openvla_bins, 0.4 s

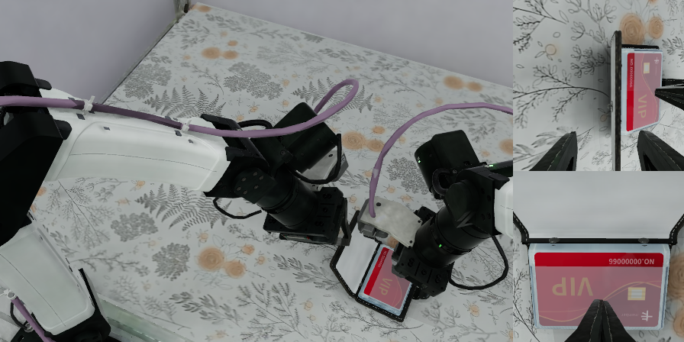R 203 141 735, -23 50 83, 46 -70 55, 0. L 107 92 728, 58 48 65, 75 -2 -66, 39. Camera 703, 0 -62 -78

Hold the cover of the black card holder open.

128 128 128 128 128 128 0 133 132 134 128 129 128 87
